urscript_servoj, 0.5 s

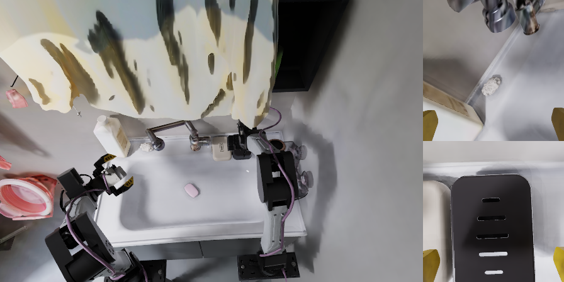R joints 4 119 81 -25 2 4, 486 -200 48, 46 -1 -89, 0 -100 1, 91. L joints 34 84 38 1 62 76, 341 284 150, 77 -54 -34, -63 -56 -53, 94. Camera -92 -38 985, 54 -2 -84, -5 -100 -1
servoj([0.0771, 2.0720, 1.4116, -0.4326, 0.0403, 0.0649]) # right
rq_move(8) # right
servoj([0.5930, 1.4674, 0.6629, 0.0097, 1.0756, 1.3319]) # left
rq_move(2) # left

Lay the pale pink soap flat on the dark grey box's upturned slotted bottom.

servoj([0.0780, 2.0620, 1.4272, -0.4432, 0.0362, 0.0641]) # right
rq_move(10) # right
rq_move(0) # left
